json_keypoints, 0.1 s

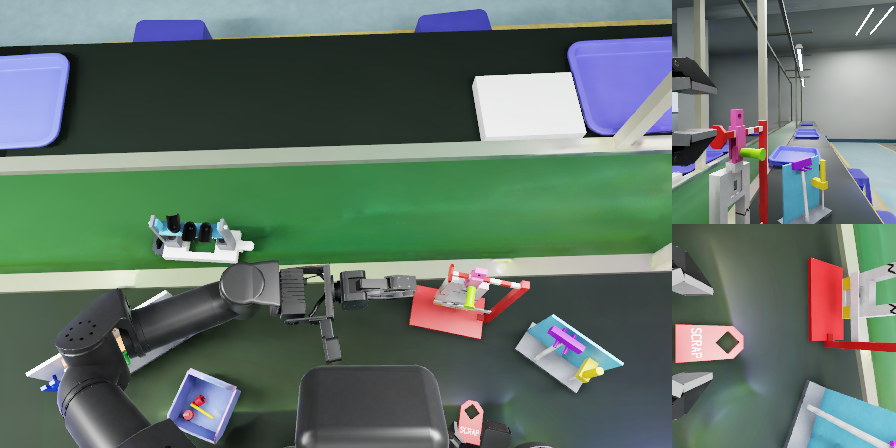R 95 -240 82, 61 -13 -78, -21 -98 0, 71. L 339 -89 317, 8 -100 0, 1 0 -100, 33. Camera 76 23 1252, 38 2 -92, 1 -100 -2
{"right": {"points": [21.5, -223.9, 175.5, 104.8, -195.4, 82.1, 85.4, -284.4, 82.1]}, "left": {"points": [329.0, 30.1, 317.7, 339.0, -89.4, 290.7, 338.5, -89.5, 344.1]}}

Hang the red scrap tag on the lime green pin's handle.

{"right": {"points": [31.1, -230.1, 178.5, 100.1, -198.2, 75.2, 81.6, -286.6, 75.1]}, "left": {"points": [328.9, 30.1, 317.8, 338.9, -89.4, 290.7, 338.5, -89.6, 344.4]}}
